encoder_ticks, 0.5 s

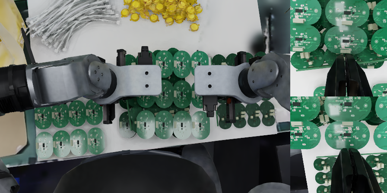R joints -52 -81 64 -30 38 36 39, 197 -133 62, 1 41 -91, 100 -7 -2, 0. L joints -80 49 -77 -26 -60 60 -19, 206 11 66, -2 -39 -92, -100 3 1, 0. Camera 100 -2 726, 15 -1 -99, -6 -100 0
1456,1125,2772,1702,2478,2462,2491,0,1136,2604,1173,1756,1366,2735,1828,0

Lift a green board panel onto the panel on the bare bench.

1407,1224,2765,1650,2519,2595,2433,0,1162,2718,1149,1693,1422,2662,1780,0
